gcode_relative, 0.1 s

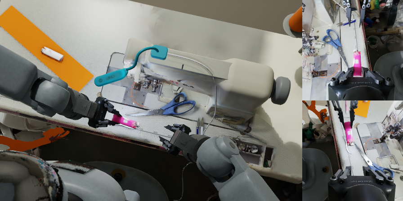R 263 -157 114, 25 48 -84, 96 -26 14, 30. L 272 -12 106, 9 -52 -85, -98 9 -16, 23. Camera 69 -165 1267, 24 6 -97, 23 -97 0

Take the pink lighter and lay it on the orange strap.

T1 G91 G1 X-2.7 Y-8.8 Z-4.5 A0.4 B0.7 C-6.1 S30.0
T2 G91 G1 X7.9 Y25.4 Z-1.1 A-1.2 B0.5 C-0.3 S0.0
